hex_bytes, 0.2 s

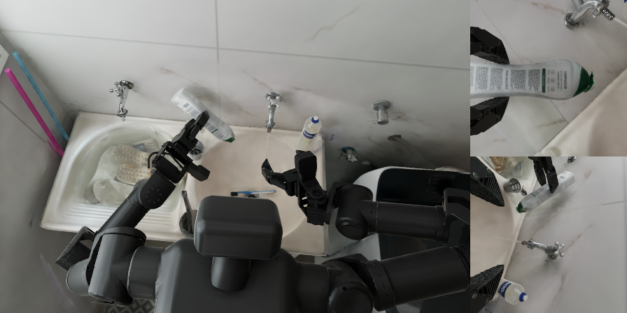R 155 982 436, -27 50 82, 95 1 30, 94. L -96 1057 614, 37 23 90, -60 80 5, 53. Camera 1267, 2 92 40, 100 -2 0

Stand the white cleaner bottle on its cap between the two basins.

80080080080080080000A78E86A8567957829C6B42
